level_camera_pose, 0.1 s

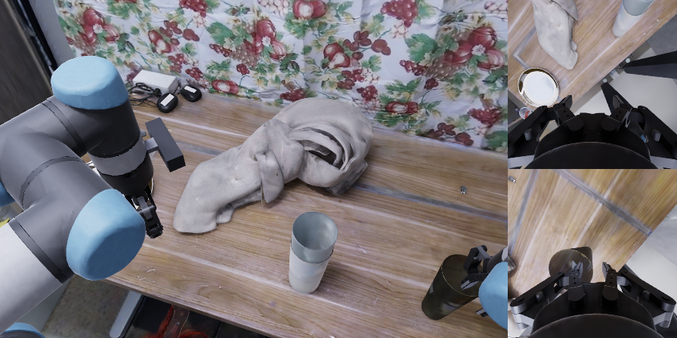R 419 704 288, -2 100 9, 28 9 -96, 42. L -188 561 379, 2 100 3, 50 2 -87, 85. Camera 873, 0 76 65, 100 0 0
R605676322498600509528509404042 L453640345502600503550502413085

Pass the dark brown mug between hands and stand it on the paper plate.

R604678322498600509528509404042
